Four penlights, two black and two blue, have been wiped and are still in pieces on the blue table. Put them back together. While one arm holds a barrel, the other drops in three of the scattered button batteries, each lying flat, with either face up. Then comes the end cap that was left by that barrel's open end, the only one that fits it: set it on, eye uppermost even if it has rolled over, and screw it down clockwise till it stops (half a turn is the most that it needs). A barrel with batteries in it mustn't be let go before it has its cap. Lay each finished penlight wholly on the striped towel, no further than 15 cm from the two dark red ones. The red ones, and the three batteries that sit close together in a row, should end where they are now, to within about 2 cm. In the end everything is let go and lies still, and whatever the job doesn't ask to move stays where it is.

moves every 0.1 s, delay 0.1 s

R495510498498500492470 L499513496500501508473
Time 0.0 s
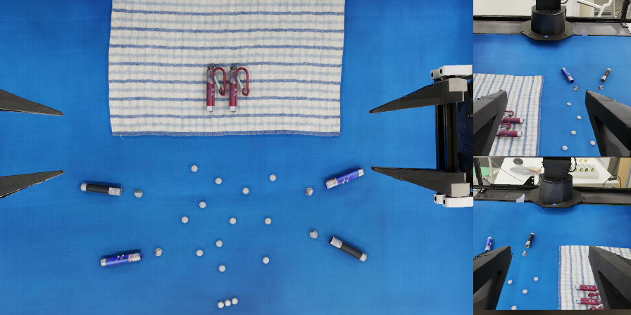C589 R538648255400505497497497600058 L453648254599511500500498400059

R491519496496500485470 L498527491499502516473
R487522494495500481481 L498534488499504521484
R485520492494500480500 L498532486499504522500
R485519492494500480500 L499528487500504521500
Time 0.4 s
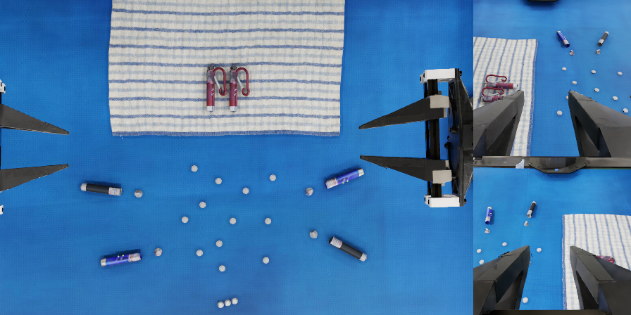C589 R536657254403524496496500600029 L452658252595530497498496400033

R485518492494500480500 L499526488501504521500
R485518492495501480500 L499524488502504521500
R485517492496501481500 L499524489501504521500
R485517492498500481500 L500522489501503521500
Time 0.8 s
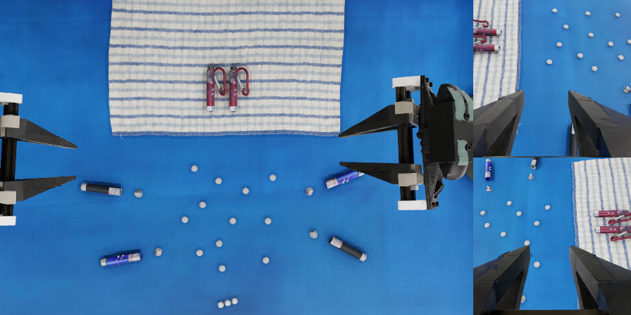C589 R532666252413550495499508600029 L450670248583555493495496400033

R484516493498501481500 L500522489501503521500
R484516493497502481500 L499521488502504521500
R485516492497502481500 L500520489502503520500
R484515492497502481500 L500519489503504520500
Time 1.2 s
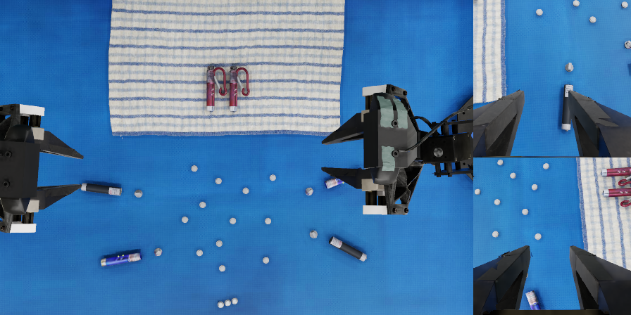C589 R528675250429571495503509600029 L449680245564576492493495400033

R484516492497503481500 L499519490503503521500
R485516492498503481500 L499518490503503521500
R485517492498503481500 L500518490503503520500
R484517492499503481500 L500518490503502520500
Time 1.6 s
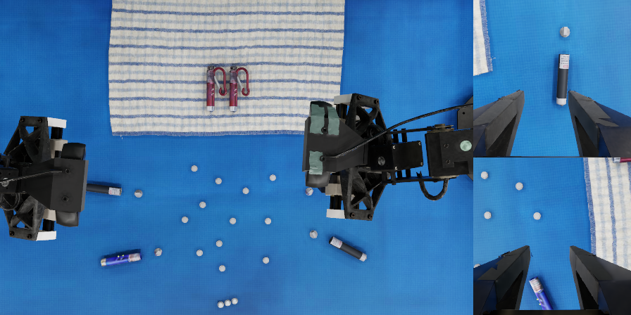C589 R525684248451587497509509599029 L448690242541591493491496400033

R484516492499504481500 L499518490504503520500
R483516491499504482500 L499518490504503521500
R483517491499504482500 L500518490504502521500
R483515491500504483500 L501521492504501516500
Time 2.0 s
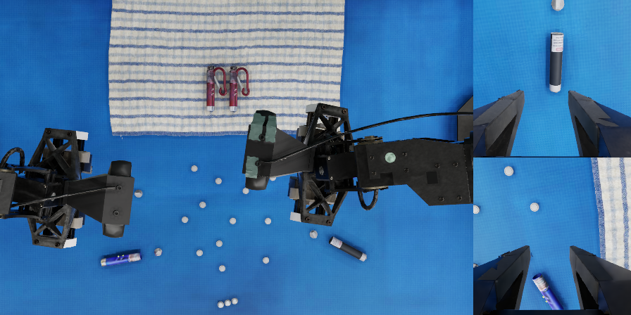C589 R521693246475597499516505599029 L447698239514599497489498401033

R486512493500504485500 L501522492503501511500
R487507493500503489500 L502520494502501507500
R490507494500502493500 L502509496500501503500
R491505495500501497500 L503500497
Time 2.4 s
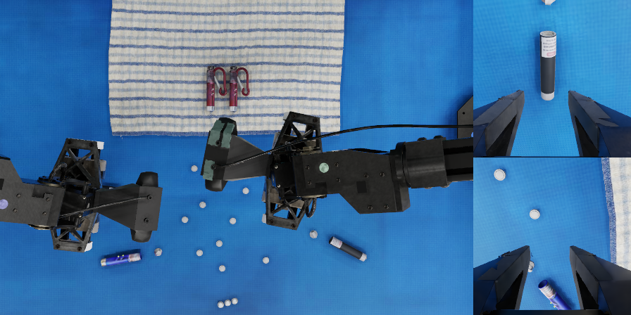C589 R518701245495600501521500598029 L446708238498600500488500401033

R491502495500501499500 L504495498
R492500496500501500500 L504494498
R493499496500501500500 L504494499
R492498496 L504494499
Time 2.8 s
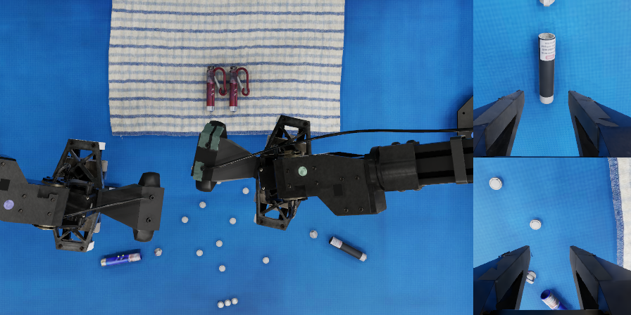C589 R517705244501600502522498598029 L446708237497600500488500401033

R492497496500501501500 L502495499
R492497496 L502495499
R493495496500501501500 L501496499
R494492497 L501497499
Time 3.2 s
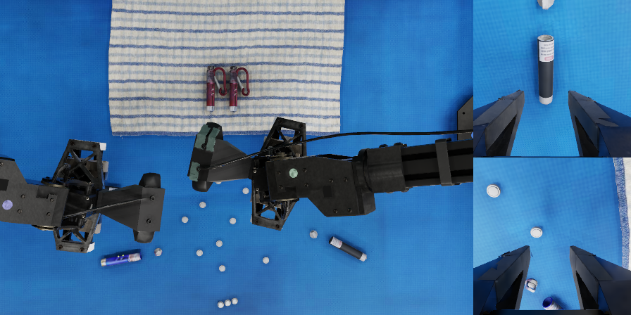C589 R516708244503600502523497597029 L446707237498600500488499401033

R493490497
R494489497500500503500
R493489498500500504500
R494489497499500503500
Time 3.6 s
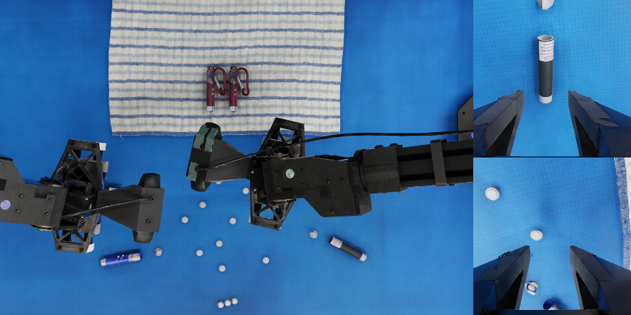C589 R516709244504600502523497597029 L447707237499600499488499401033

R495490497499500503500
R496491498
R497492499
R498495499
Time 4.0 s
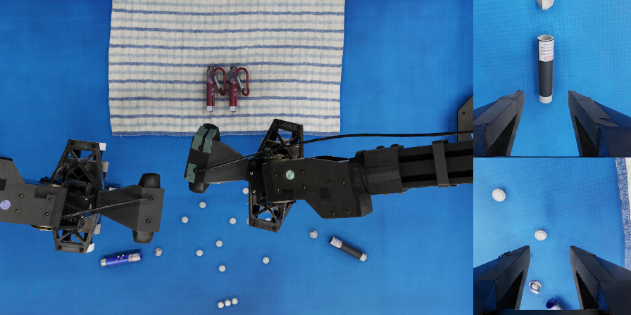C589 R515707243503600502523498597029 L447707237499600499488499401033

R499498500
hold
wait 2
R499506499 L504506500
R499510497 L507511500
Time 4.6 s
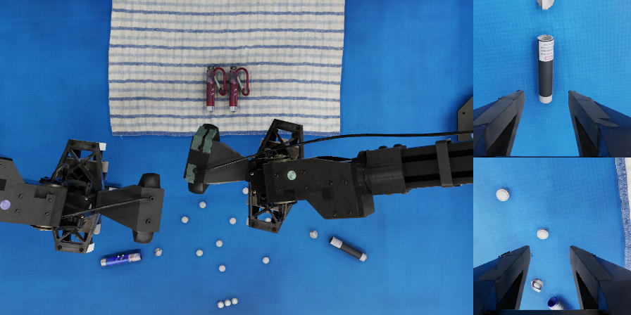C589 R515706243501600502523498597029 L447707237499600499488499401033

R499512496 L508515500
R501515496 L507514500
R503517496 L506512501
R504517498 L503511501
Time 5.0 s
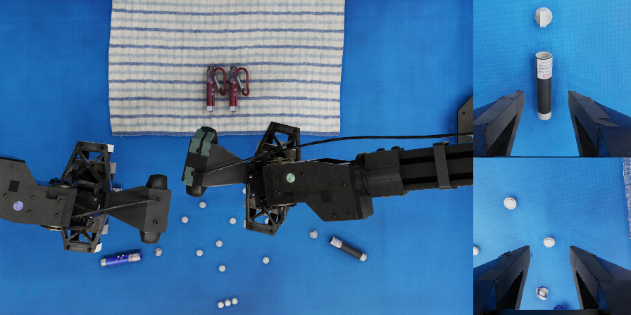C589 R513708242499600501523499597029 L449710236500600499487499401033

R504517499 L502511502
R504517500 L501511502
R505518501501500497500 L500512503
R506515501501500497500 L499509502
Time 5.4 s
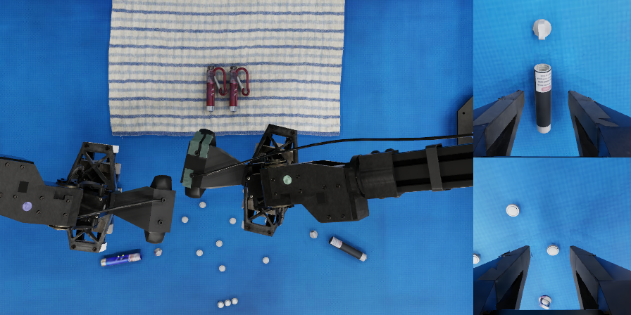C589 R512710241498600501523499597029 L450713236500600499487499401033

R507513500501500497500 L498507503
R508511500501500496500 L497505503
R508511500500500496500 L497505503
R508511501500500496500 L497505503
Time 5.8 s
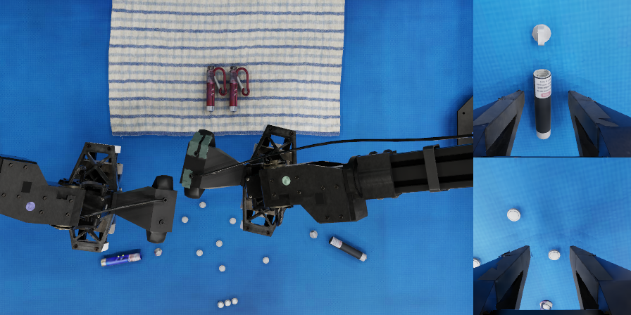C589 R512711241498600501523499597029 L451714236500600499487499401033

R508511501501500496500 L497505503
R507509501501500497500 L497504503
R505506501 L497502502
R502503500 L498502501
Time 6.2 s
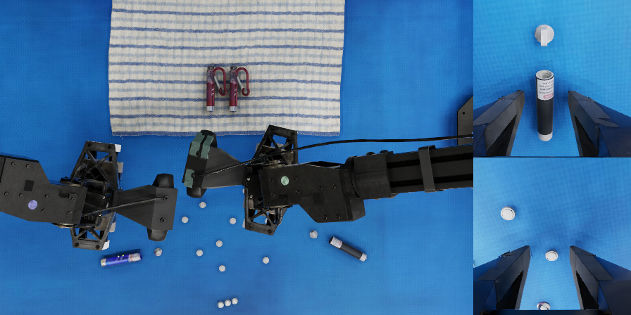C589 R514713242501600502523498597029 L450715237500600499487499401033

L498501500
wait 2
L498501500
hold
R500502500
R500503500
R500503501
R500503501
R500503501
R500503501
R500503501
R500503501
R500503501
R500503501
R501503501
R500502500
R501503501
R500503501500500500478 L499501500501501500468
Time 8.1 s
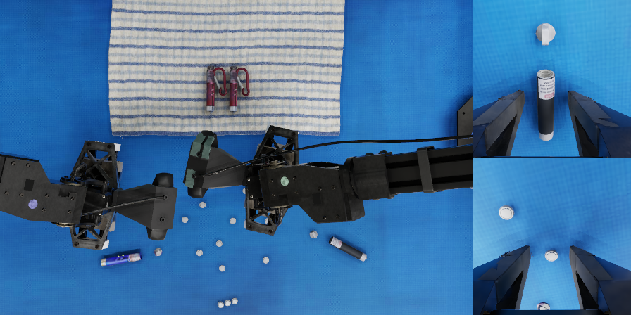C589 R514714241501600502523498597029 L450715237499600499487499401033

R500503501500500500478 L499501500501500500468
R501503502500500499488 L499498500501500500481
R501503504 L499497500501500500490
R502503504 L500497499500500500490
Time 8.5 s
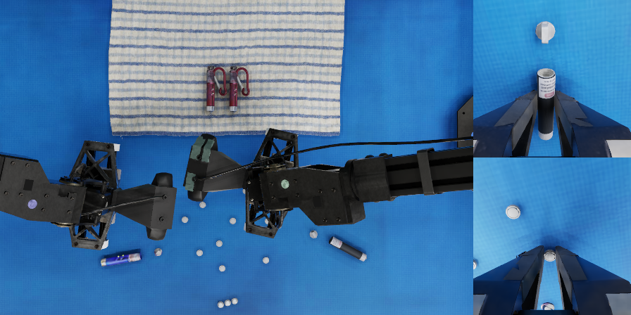C589 R514714240501600501522499597007 L450715237499600499488499401011

R501502503 L501497499500501499490
R501502503 L502483498499501491490
R501502503 L503468498497500483490
R501503503 L507463497496500477490
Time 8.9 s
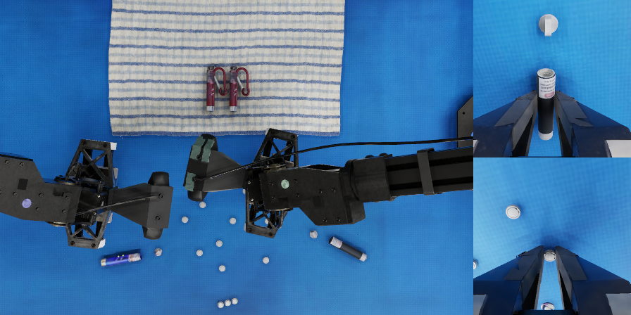C589 R514714240501600501522499597007 L449712237503600499488500401011

R501502503 L510466496495501475490
R500491503 L510474496494502476490
R499480502 L511480496493502476491
R493470502 L513483496493501476500
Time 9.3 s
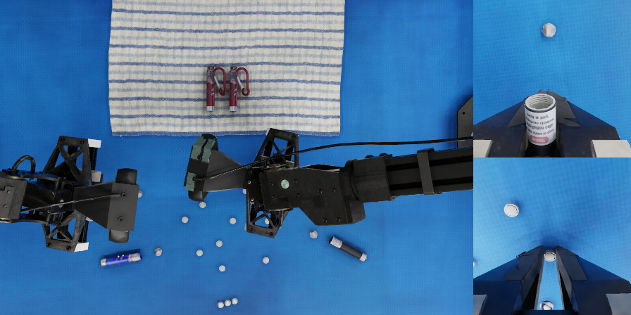C589 R515713241503600502522497597007 L452703237529595494487498401000

R484461499500500503500 L515484496493501476500
R477458497499500505500 L518485496494501475500
R474459496499500504500 L520487498494501475500
R472461495499499504500 L523490496494501475500
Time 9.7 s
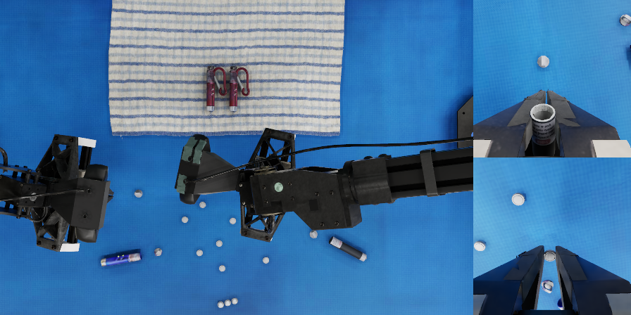C589 R512705240505600503522496598007 L456699235554583487484495401000

R471463493499499504500 L527492497494500475500
R471467493499499503500 L529495496494500476500
R472469493 L529497496495501476500
R472469493 L530497495496501476500
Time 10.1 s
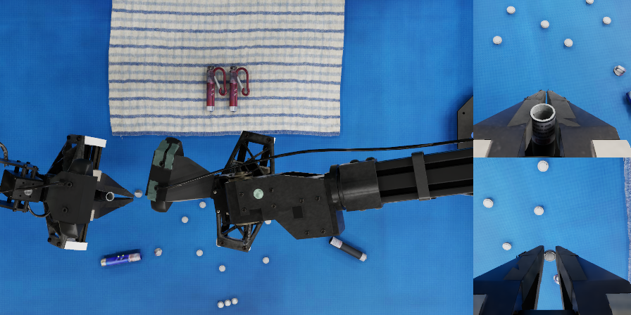C589 R504695239503600502522497598007 L465697234575563482482494402000

R473469492500498502500 L530497495496501476500
R472470491500498502500 L530496496496500475500
R472470491500498503500 L529497497496500476500
R480477493499498503500 L520496498498500483500
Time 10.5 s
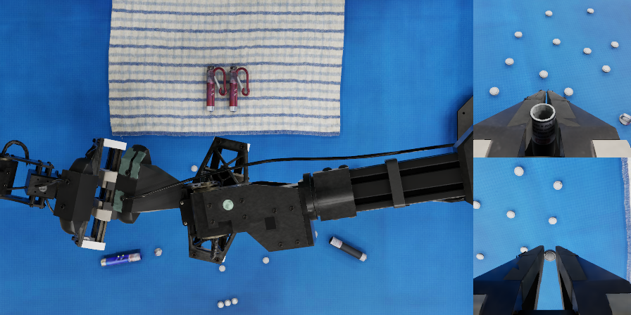C589 R496687236504600502521497598007 L474697233589540479479496402000

R479483493499498503500 L519494499498499484500
R478489492499498502500 L519494497498499484500
R477490493499499503500 L519494497498500483500
R484490494499499503500 L513494497499500488500
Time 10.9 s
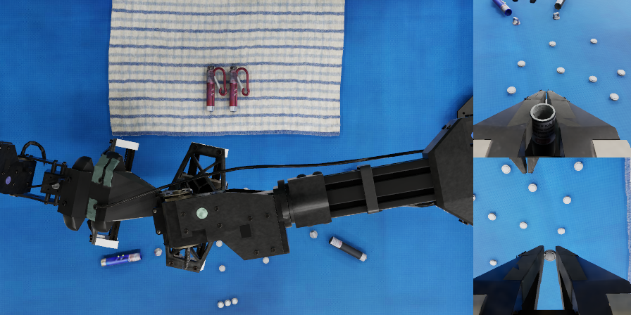C589 R489685235504600502520497598007 L480698233595523479479498402000

R487491495499499503500 L511493497499500490500
R487494494499499503500 L510494498499500491500
R487494494499499503500 L510494497499500491500
R488493494499499503500 L509494497499500491500
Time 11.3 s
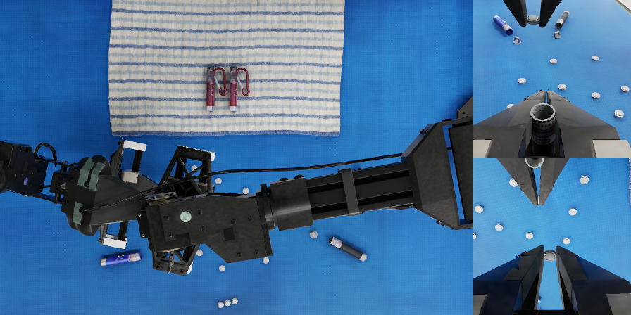C589 R486685234504600502520497598007 L483697232597513479479499402000

R489494494499499503500 L509494498499500491500
R489494495499499503500 L509494498499500491500
R489493495500499503500 L509494497499500492500
R492492496499499503500 L506494498499500494500
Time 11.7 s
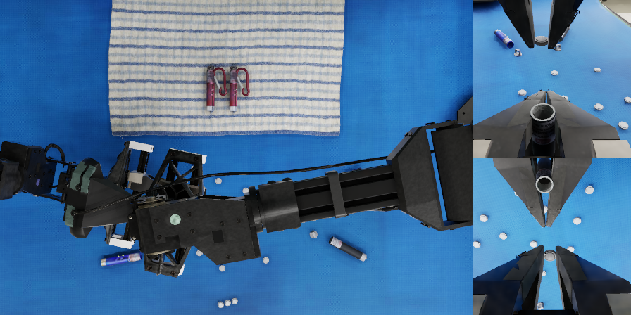C589 R483687233504600502520497598007 L485697232598506479479500402000

R494490496499499503500 L504494499499500496500
R495490498499500503500 L502494498499501497500
R495488497499500504500 L503494498
R496488497499499504500 L502495499
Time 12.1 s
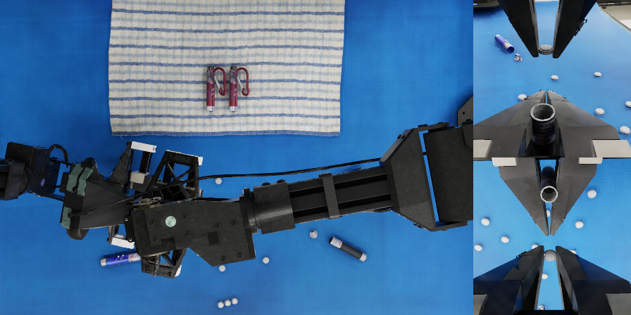C589 R482688232504600503520497598007 L485697232598503479479500402000

R496488498499499503500 L503495500
R497489498 L502496500
R498491498 L501498500
R499494499 L501498499
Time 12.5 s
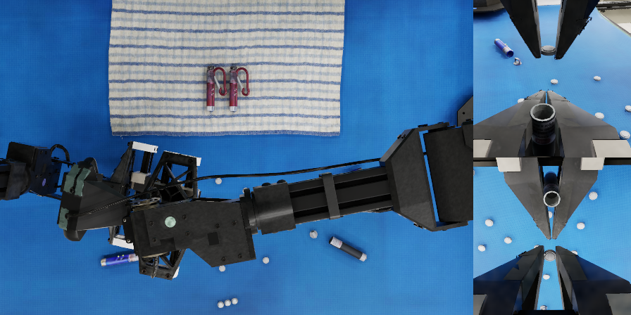C589 R481686232503600502520498598007 L486696232598501479479500402000

R499495499
R499495500
R500496500
R500497500
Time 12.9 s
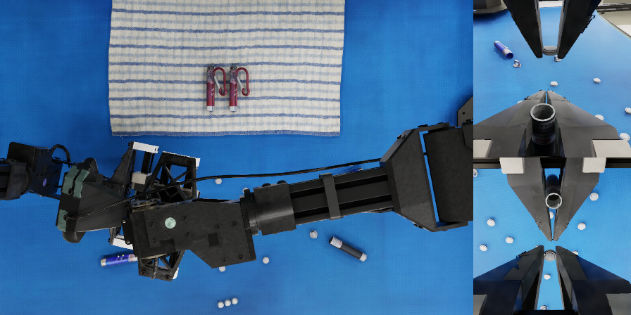C589 R481686232502600502519498598007 L486696232598501479479500402000

R500497500
R500498500
R500498499
hold
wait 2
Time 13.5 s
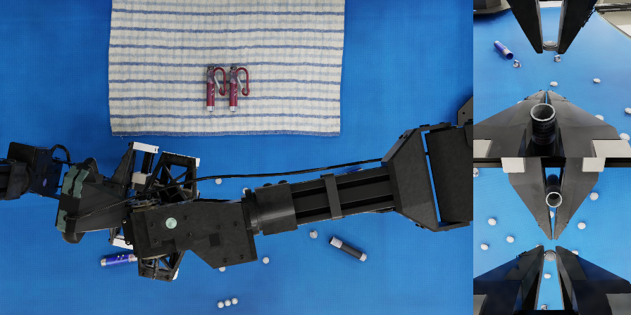C589 R481685232502600502519498598007 L486696232598501479479500402000

hold
R507501508500498500500
R514502516501496500500
R519503522501495500500
R520505526500496499500
R520506530500497499500
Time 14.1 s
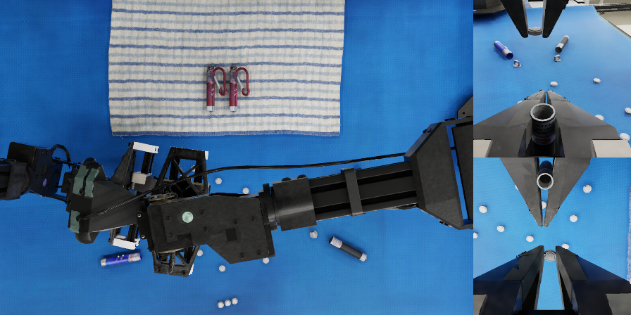C589 R485684235500600502512498599007 L486696232598501479479500402000

R521508529500496498500
R521508528500496498500 L511501508501498502500
R521508526500496498500 L524502516501495503500
R515509518 L534501523501493503500
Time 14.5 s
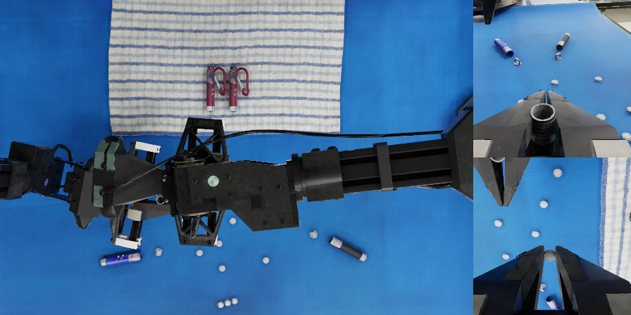C589 R492684244500600501505499600007 L489697234598504481481500402000

R508508510 L536499525501493502500
R504508504 L535500523501493503500
R503508503 L532501521501494503500
R503508503 L524500515500496502500
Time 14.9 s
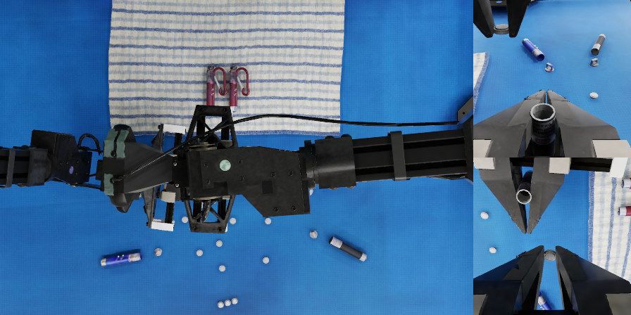C589 R493684246500600501504499600007 L500698241599507488488500401000

R503508503 L519504512500496501500
R503507503 L517508511500497501500
R501505503 L515510510501497502500
R501505503 L511507509
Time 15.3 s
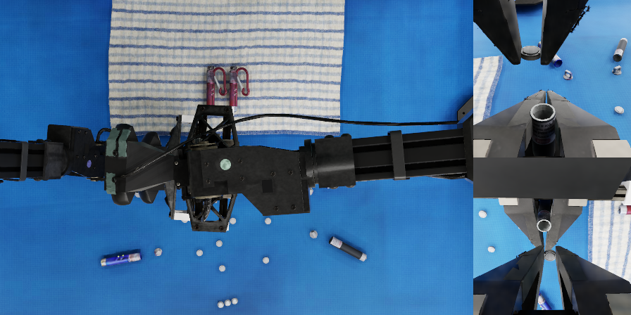C589 R494685247501600501505499600007 L506699245599509492492500400000

R500503500 L506509505
R500503499 L504508503
R500503499 L502510502
R500503499 L502507502
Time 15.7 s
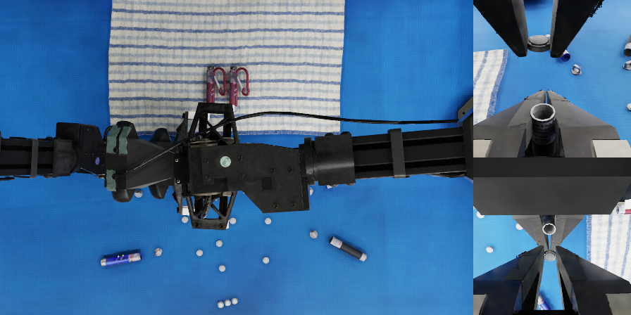C589 R494685247501600501505499600007 L508702246599511493493500400000

R500502499 L502507502
R500503500 L502508502
R501502500 L501507502
R500502499 L501504502
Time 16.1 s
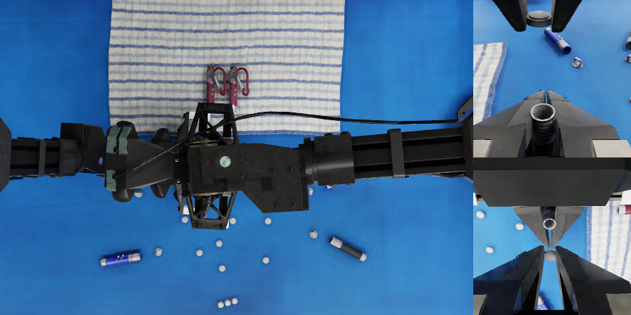C589 R494685247501600501505499600007 L508704246599511493493500400000

L502501502
L502499502
L502500501
L501500502
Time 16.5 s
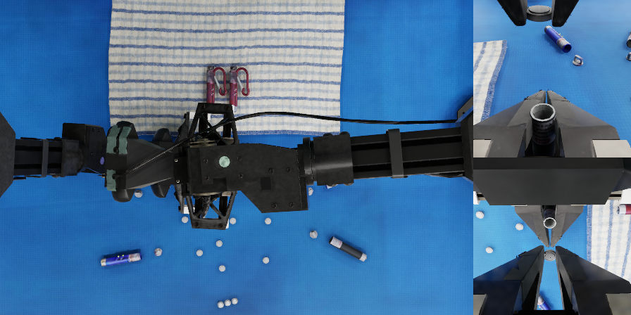C589 R494685247501600501505499600007 L508705246599510493493500400000

hold
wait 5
L500501500
L500503500
L500503500
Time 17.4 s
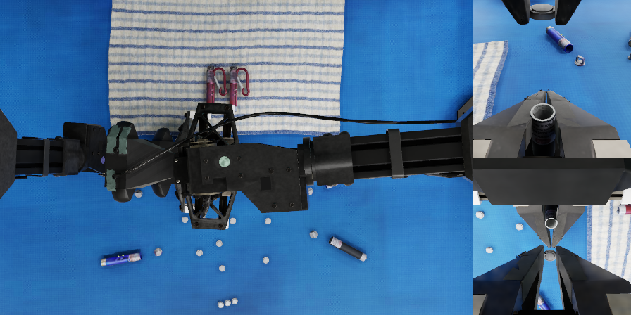C589 R494685247501600501505499600007 L508705247599510494493501400000

L500503500
L500502500
hold
hold
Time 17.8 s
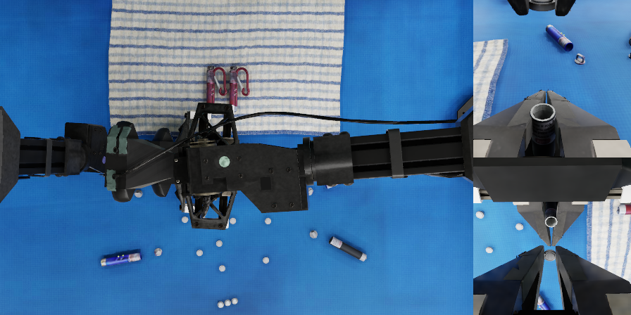C589 R494685247501600501505499600007 L508706247599510494493501400000

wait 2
L500501500500500500514
L500502500500500500510
L500501501500500500507
hold
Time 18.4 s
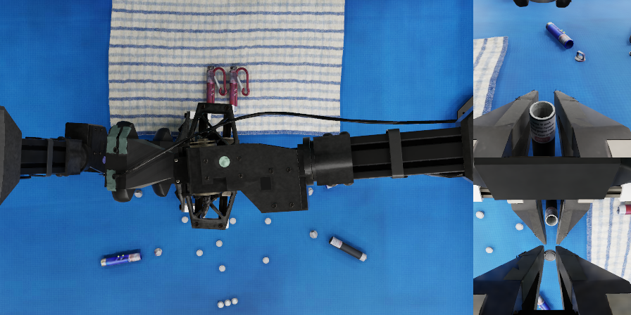C589 R494685247501600501505499600007 L508707247599510494493501400011

hold
hold
L501499499499500500514
L501498500499500500514
L493496500500500500508
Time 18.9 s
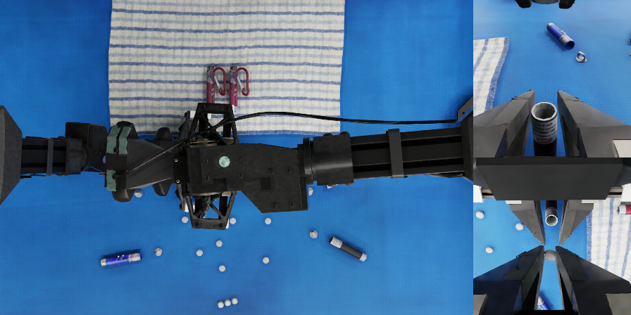C589 R494685247501600501505499600007 L508706247599510494494501400020

L485493501
L487493501
L486492501500500498500
L485494500499500496500
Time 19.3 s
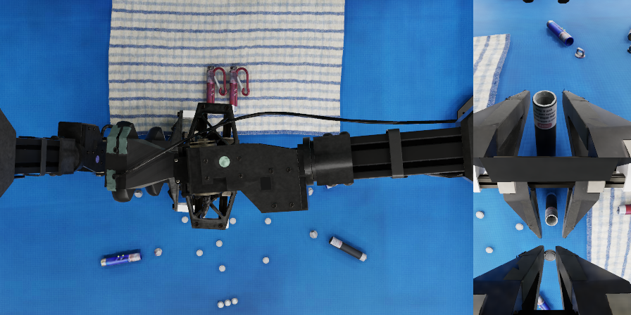C589 R494685247501600501505499600007 L505706247599510494494500400024

L484493501499500495500
L489496502
L489500500500500499500
L489502501500500499500
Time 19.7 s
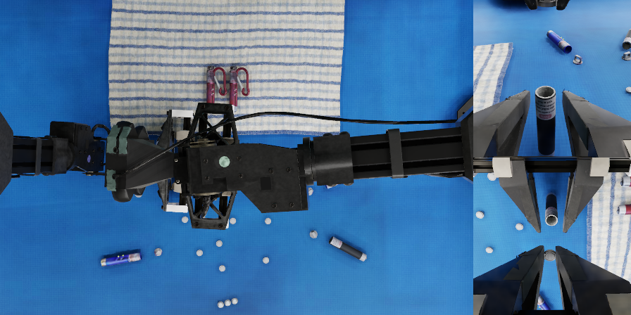C589 R494685247501600501505499600007 L502703247600504494494500400024

L488502501
L487504501500500499500
L487505501
L489505501500500500500
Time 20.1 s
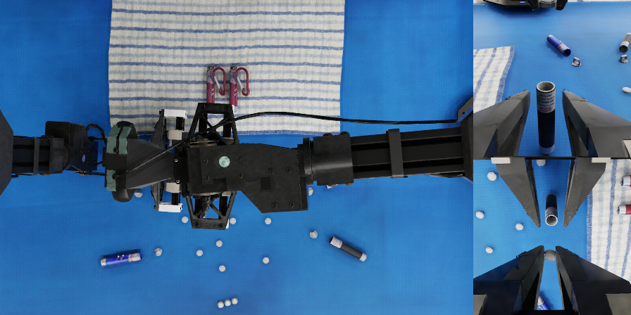C589 R494685247501600501505499600007 L499702247600501494494500400024

L492506501
L494505501
L496505501
L496506501
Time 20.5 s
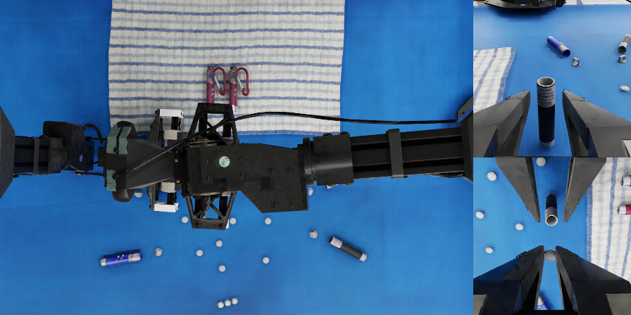C589 R494685247501600501505499600007 L498702248600500494494500400024

L497505501
L498503500
L498501500
hold
